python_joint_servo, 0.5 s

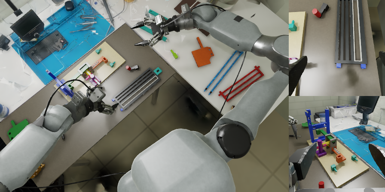R joints -146 -16 98 85 84 13 -56, 538 -201 213, 35 91 -20, 93 -36 1, 80. L joints 109 47 -63 -119 -91 10 19, 399 14 113, 14 -64 -76, -97 -23 1, 100. Camera 98 34 1074, 22 -14 -96, -55 -84 0
right.servo_j([-2.552, -0.287, 1.705, 1.481, 1.463, 0.219, -0.982])
right.gripper.move(0.080)
left.servo_j([1.908, 0.823, -1.100, -2.083, -1.589, 0.174, 0.327])
left.gripper.move(0.100)

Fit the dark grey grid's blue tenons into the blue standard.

right.servo_j([-2.562, -0.204, 1.700, 1.498, 1.481, 0.245, -0.993])
left.servo_j([2.043, 1.157, -1.273, -1.982, -1.758, 0.298, 0.192])
